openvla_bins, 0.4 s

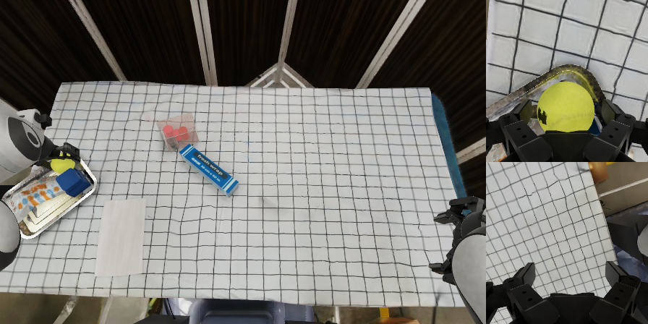R 371 155 523, -1 37 93, -34 87 -35, 85. L -570 3 872, 0 37 93, 98 -21 8, 85. Camera 849, 0 -37 -93

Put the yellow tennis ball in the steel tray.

128 128 128 128 128 128 255 128 129 128 128 128 128 254
